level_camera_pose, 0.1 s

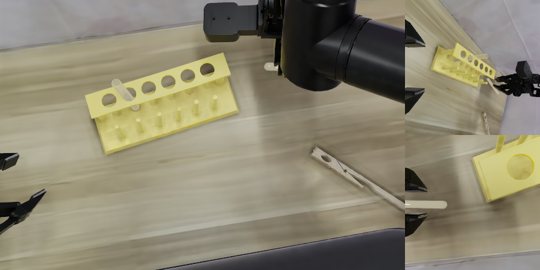R 136 891 318, 5 100 -1, 3 1 100, 29. L -244 788 109, 64 58 50, 62 0 -79, 57. Camera 941, 0 98 21, 100 0 0
R534723330505600499503501600029 L439697277564558550562500421057

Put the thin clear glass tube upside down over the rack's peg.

R534723330505600499503500600030 L439697277564557551562500421058
